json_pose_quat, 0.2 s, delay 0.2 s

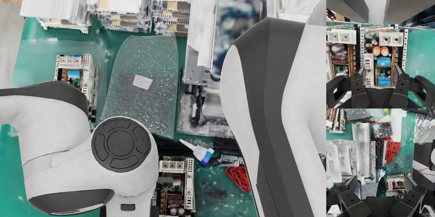R 338 -157 321, 0 -1 -100, -100 2 0, 85. L 241 71 56, 0 0 -100, -9 100 0, 49. Camera 118 8 874, 33 3 -94, 9 -100 0
{"right": {"position": [0.338, -0.157, 0.321], "rotation": [0.002, 0.701, -0.713, 0.003], "gripper": 0.085}, "left": {"position": [0.241, 0.071, 0.056], "rotation": [0.001, 0.043, -0.999, -0.001], "gripper": 0.049}}

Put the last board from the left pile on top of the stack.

{"left": {"position": [0.240, 0.075, 0.069], "rotation": [0.002, 0.042, -0.999, -0.002], "gripper": 0.009}}
